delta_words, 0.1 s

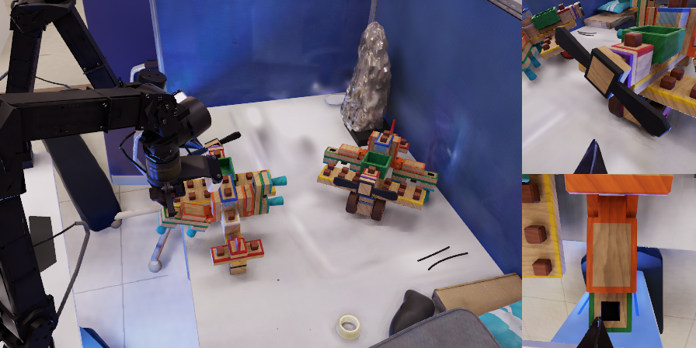R -174 621 682, -6 98 19, 24 20 -95, 0. L -141 651 912, 79 22 -57, -60 13 -79, 0. Camera 740, 0 63 78, 100 0 0

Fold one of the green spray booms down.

R left 5 down 15 away 3 tipaway 0 L tipaway 0
